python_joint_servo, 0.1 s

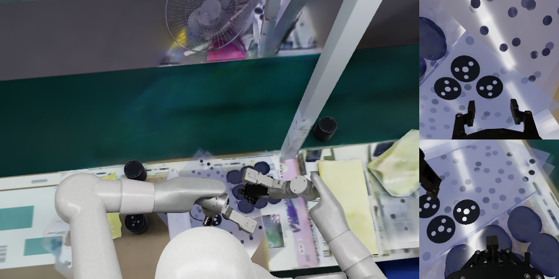R joints 1 41 -22 -96 6 17 55, 368 -124 25, 22 71 -67, 96 -29 0, 0. L joints -81 12 111 -101 -23 58 -48, 284 -10 48, 1 0 -100, -88 47 -1, 54. Camera 33 -3 1293, 40 -2 -92, -9 -100 -2
right.servo_j([0.020, 0.716, -0.386, -1.680, 0.102, 0.305, 0.953])
right.gripper.move(0.000)
left.servo_j([-1.410, 0.202, 1.943, -1.771, -0.393, 1.005, -0.837])
left.gripper.move(0.054)

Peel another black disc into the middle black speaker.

right.servo_j([0.020, 0.715, -0.389, -1.678, 0.099, 0.308, 0.953])
left.servo_j([-1.393, 0.185, 1.946, -1.752, -0.392, 1.004, -0.829])
left.gripper.move(0.053)
